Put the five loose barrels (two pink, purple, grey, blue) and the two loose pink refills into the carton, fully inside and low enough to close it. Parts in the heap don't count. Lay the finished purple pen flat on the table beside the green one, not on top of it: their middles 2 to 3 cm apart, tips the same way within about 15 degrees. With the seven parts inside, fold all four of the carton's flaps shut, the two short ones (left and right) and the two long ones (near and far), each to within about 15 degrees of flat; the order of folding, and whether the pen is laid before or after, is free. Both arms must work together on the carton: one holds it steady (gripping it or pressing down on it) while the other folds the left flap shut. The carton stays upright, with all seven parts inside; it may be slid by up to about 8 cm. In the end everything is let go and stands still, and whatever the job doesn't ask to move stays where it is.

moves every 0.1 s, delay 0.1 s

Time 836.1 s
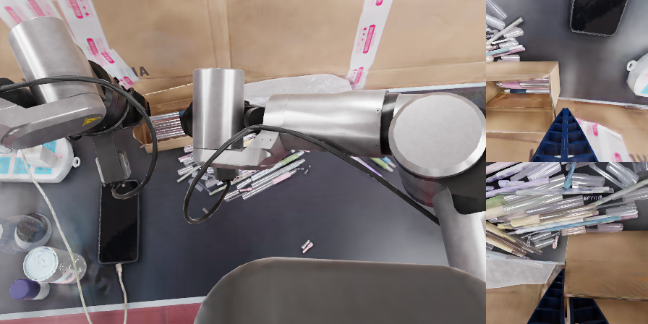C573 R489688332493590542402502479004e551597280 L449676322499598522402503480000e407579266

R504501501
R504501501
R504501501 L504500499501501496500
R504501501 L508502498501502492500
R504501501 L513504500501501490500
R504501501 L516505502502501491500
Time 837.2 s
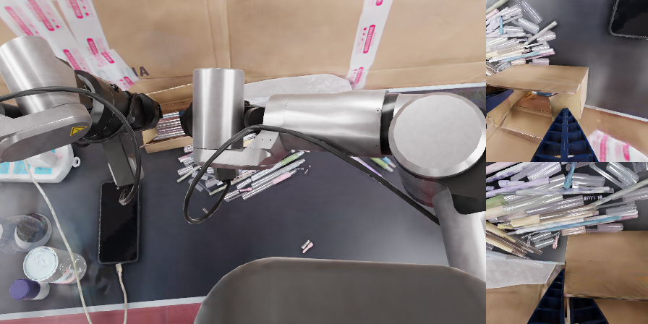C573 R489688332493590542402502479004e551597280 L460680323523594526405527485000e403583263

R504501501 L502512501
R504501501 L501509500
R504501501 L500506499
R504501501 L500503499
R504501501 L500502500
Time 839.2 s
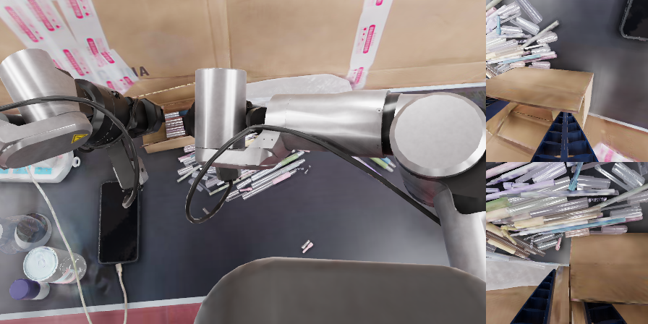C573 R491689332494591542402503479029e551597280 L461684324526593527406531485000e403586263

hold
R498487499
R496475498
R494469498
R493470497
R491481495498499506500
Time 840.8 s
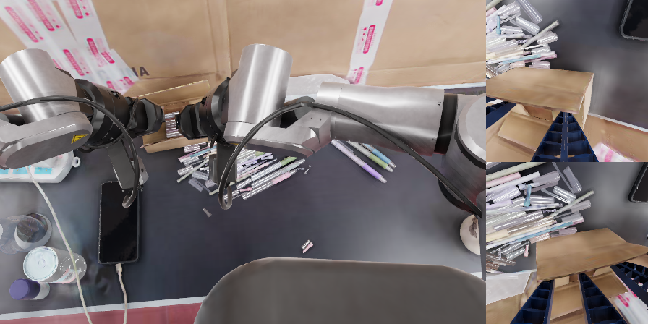C573 R482682324465590527407471476029e565599280 L461684324526593527406531485000e403586263

R499503499
R499502498
R499502498
R499502498
R499502498
R499501499
hold
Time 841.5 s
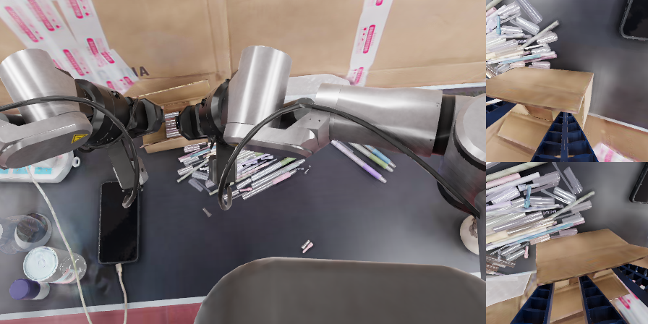C573 R481683324465590527407471476029e565600280 L461684324526593527406531485000e403585264

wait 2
R499501500 L498484504502499503500
R500503500 L495467509504498506500
R500502499 L492461528508499507500
R500502499 L490467541509499507500
R501502499 L491481538507498506500
R501502499 L495489529505499504500
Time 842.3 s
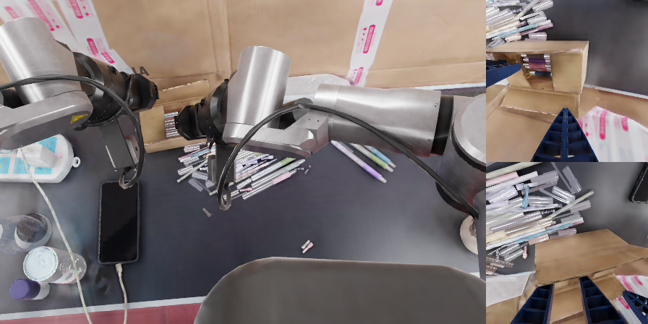C573 R481683325465590527407471476029e564600280 L457673333515593534404522484000e404581264

R501502499 L498500515503500502500
R501502499 L499505507
R501502499 L500512502
R501502499 L499515502
R501502499 L501511492498500498500e495510497
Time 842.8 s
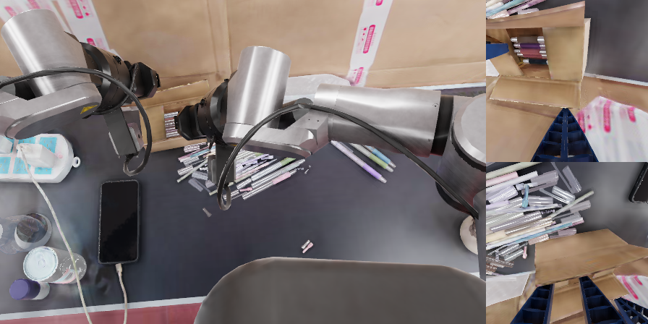C573 R481683325465590527407471476029e564600280 L456676338513592537403520485000e407583267

R501502499 L502505483496501495500e490506491
R501502499 L503502482496501493500
R501502499 L502501485496500494500
R501502499 L502504488496501494500
R501502499 L502506490496501494500
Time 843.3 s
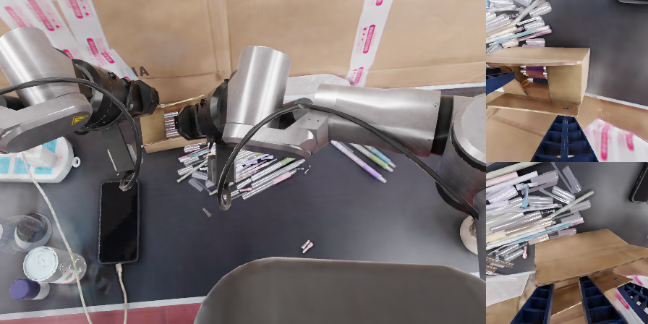C573 R481683325465590527407471476029e564600280 L458680330522593530405527485000e404585264

R501502499 L499508494498500497500
R501502499 L499508498
R501502499 L499507503
R501502499 L499507505
R501502499 L499502506
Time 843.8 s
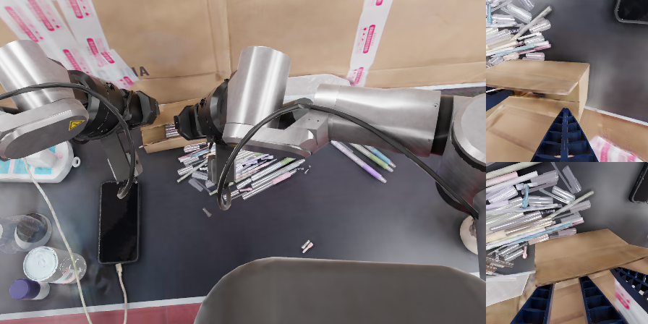C573 R481683325465590527407471476029e564600280 L458684327526593527406530485000e403587263

R501502499 L499500503
R501502499
R501502499
R501502499
R501502499
R501502499
R501502499
R503487499499499499471
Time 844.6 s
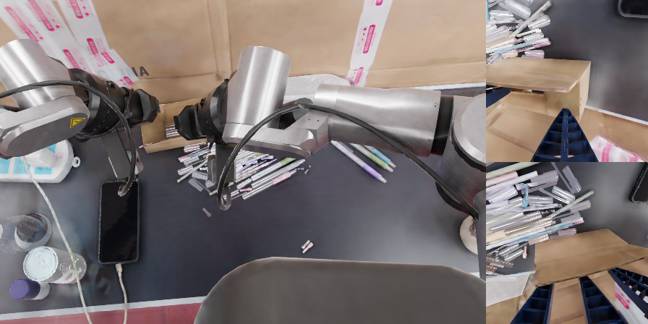C573 R481683325465590527407471476029e565599280 L458685328526593527406530486000e403588264

R506471498498499499471
R508463486498500500483
R511466471497500500500
R508491469497499500500
R505511480499499500500
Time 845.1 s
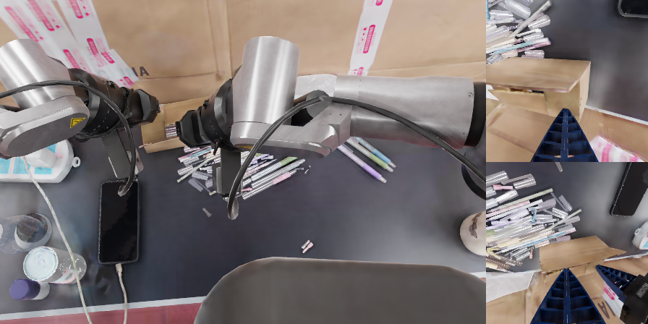C573 R484673315466591521407471477000e569594280 L458685328526593527406530486000e403588264

R502518499e500516499
R499512517e494515499
R495504525
R495502524
R495504522
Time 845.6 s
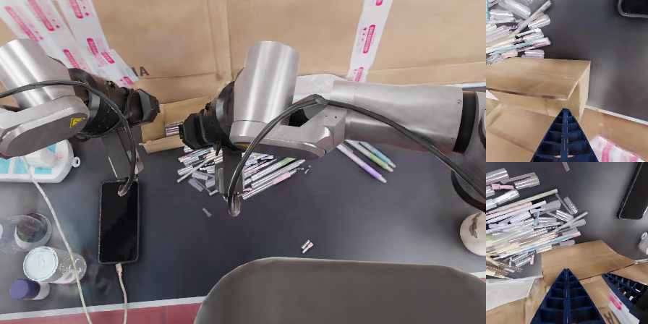C573 R484679318466592520407471476000e568598280 L458685328526593527406530486000e403588264

R496508520
R497510514
R497511511
R498509507
R499507505
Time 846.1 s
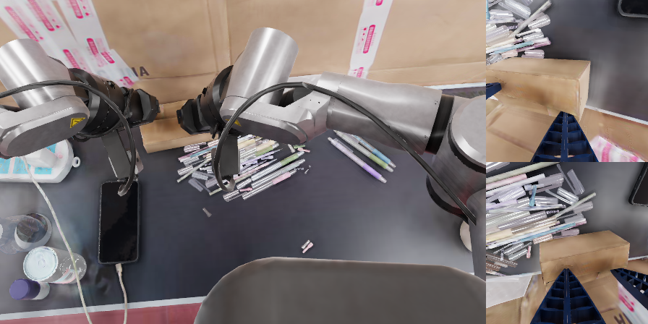C573 R482683325466592520407471476000e563601280 L458685328526593527406530485000e403588264

R500503502
R501503501
R502502500
R502502500
R502502500
R502502500
R502502500
R502502500
R505491499 L498490501500499503500
R508479498 L497479501499499506500
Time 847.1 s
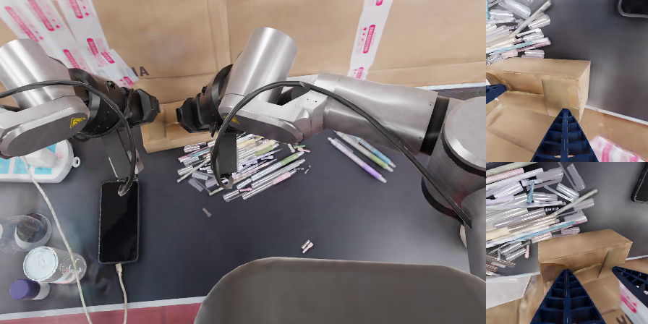C573 R482684326465592520408470476000e563601280 L458684328525593527406529485000e403587264

R516465497500501500525 L497465502500499508525
R522457498501501500525 L495458503500499509525
R522464498501500500518 L496462504500499508518
R518472499 L497470504501499506500
R510485500 L499483503
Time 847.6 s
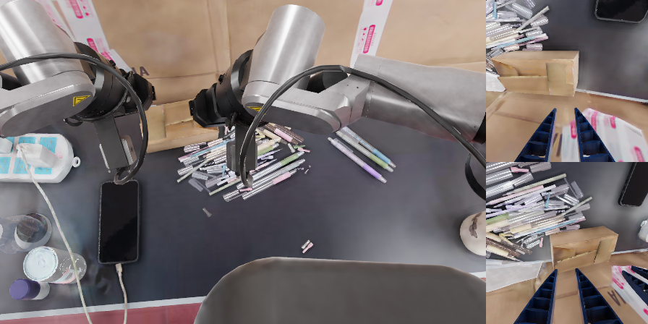C573 R490670323466592519407471476024e572594280 L455671327510596524403515482024e405580265

R504492503 L501491503
R501496502 L500496502
R501496502 L500496503
R501496503 L500496503
R502496503 L500496503
R502497502e503503499 L500497502
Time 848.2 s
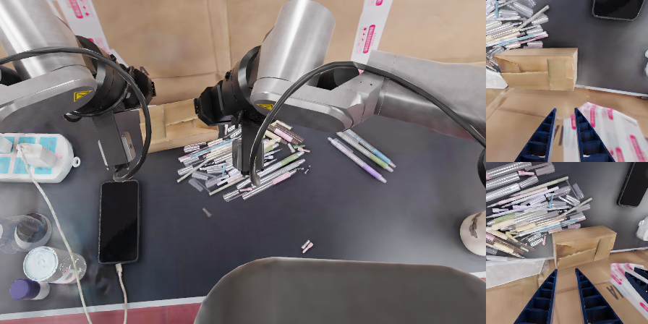C573 R491668323466592519407471476024e574592280 L455668327509596525403513482024e406579265

R501498501 L500498501
hold
hold
hold
hold
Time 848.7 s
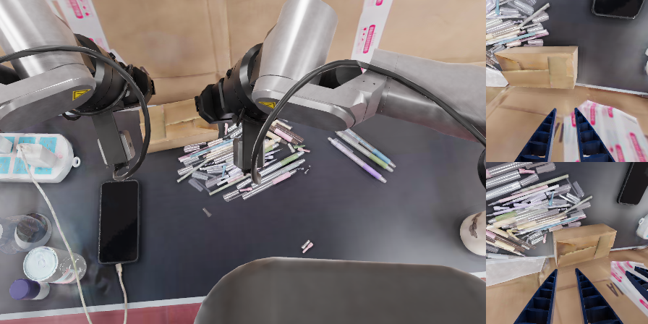C573 R492667323466592520407471477024e575593280 L455667328509596525403514482024e406578265

hold
hold
hold
hold
hold
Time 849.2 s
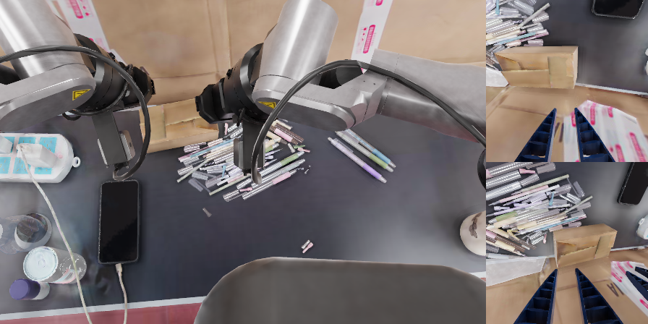C573 R492667323466592520407471477024e575593280 L455667328509596525403514482024e406578265

hold
hold
hold
hold
hold
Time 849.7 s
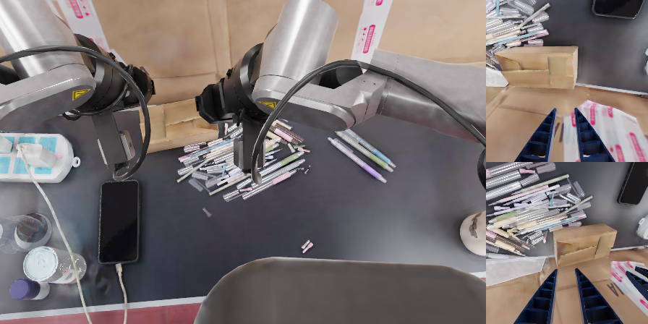C573 R492667323466592520407471477024e575593280 L455667328509596525403514482024e406578265

done
